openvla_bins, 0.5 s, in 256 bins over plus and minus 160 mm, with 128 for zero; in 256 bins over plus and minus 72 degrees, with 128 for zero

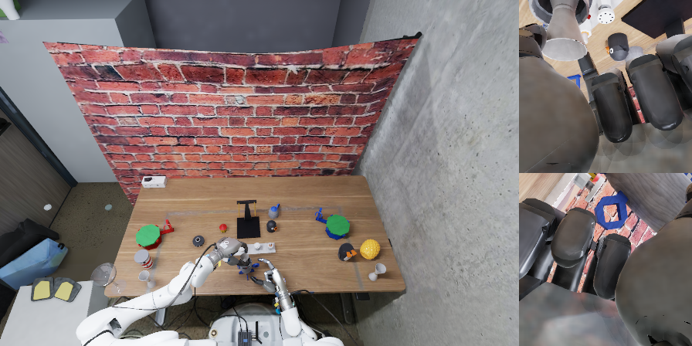R -14 465 1248, -93 -14 35, -34 70 -62, 76, tips -77 -121 230, -73 -214 229, -30 -139 134, -6 -137 139, 10 -146 127. L -72 384 1193, 32 64 70, 13 -76 64, 36, tips -60 149 219, -61 196 220, -28 153 120, -7 157 116, 12 162 110. Camera 1339, -1 -65 -76

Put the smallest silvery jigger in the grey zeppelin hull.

128 128 128 128 128 128 211 128 128 128 128 128 128 128 128 128 128 128 128 128 128 128 128 137 138 128 128 128 0 128 128 128 128 128 128 128 128 128 128 128 128 128 128 128
